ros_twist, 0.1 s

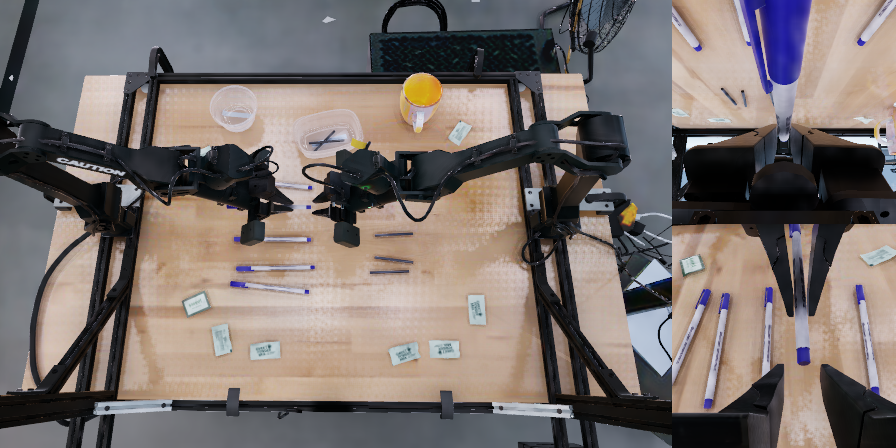R 5 25 115, 1 78 -62, 100 -2 0, 20. L 6 86 114, -1 -76 -65, 100 -1 0, 8. Camera -309 -17 972, 31 1 -95, 1 -100 -1

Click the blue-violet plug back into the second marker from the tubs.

right_twist: {linear: {x: 0.000, y: -0.013, z: 0.035}, angular: {x: 0.00, y: 0.00, z: 0.00}}
right_gripper: {position: 0.021}
left_twist: {linear: {x: 0.000, y: 0.000, z: 0.000}, angular: {x: 0.03, y: 0.01, z: 0.00}}
left_gripper: {position: 0.000}
